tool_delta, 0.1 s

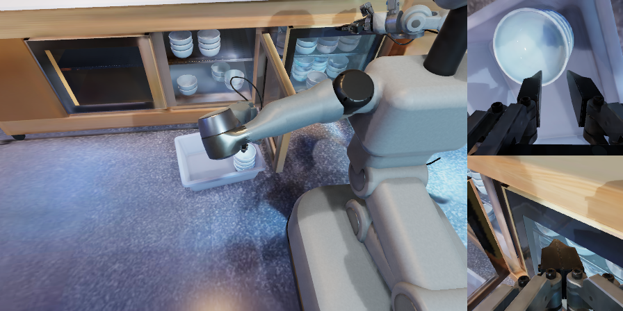R 445 573 1178, -67 41 62, 68 0 74, 0. L 48 982 848, 3 97 25, -11 25 -96, 24. Camera 1198, 0 77 64, 100 0 0

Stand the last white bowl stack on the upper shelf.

R500500500 L503508509499500500501
